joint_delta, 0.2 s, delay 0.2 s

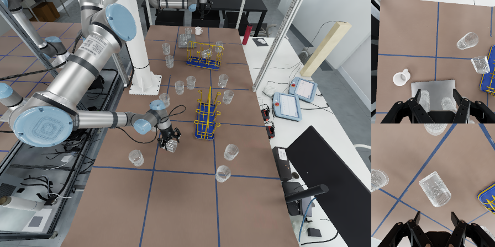R joints 36 -125 119 -53 96 -68, 308 -674 101, 22 -27 -94, 78 63 1, 88. L joints -90 -90 -93 -90 -138 -4, 499 809 231, 2 -3 -100, 2 -100 3, 88. Camera 403 -1122 1004, -2 57 -82, 100 5 1

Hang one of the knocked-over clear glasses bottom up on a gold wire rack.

R311403505696381336500
